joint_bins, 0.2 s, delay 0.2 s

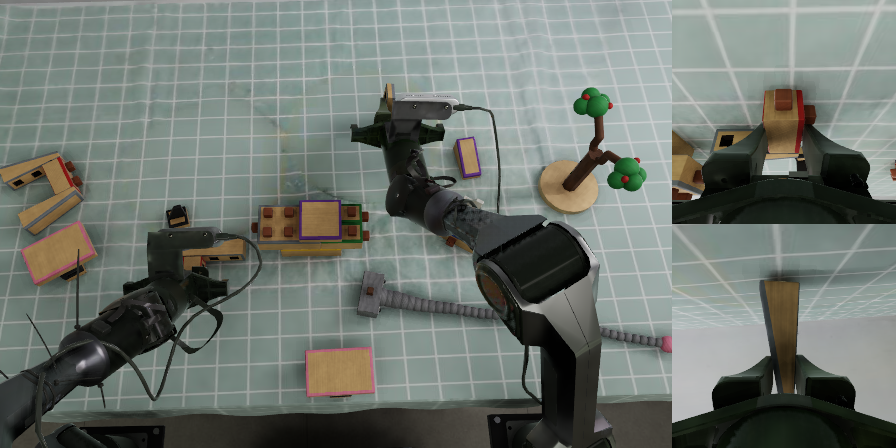R joints 28 122 -67 42 -34 -22, 527 -117 81, 93 5 -35, -3 100 7, 19. L joints -32 80 -27 43 20 -69, 259 203 33, 49 -1 -87, 1 100 0, 31. Camera 3 -12 856, 38 -1 -93, -3 -100 0

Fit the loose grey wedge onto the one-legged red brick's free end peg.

129 127 130 130 124 124 0 128 128 128 128 128 128 0
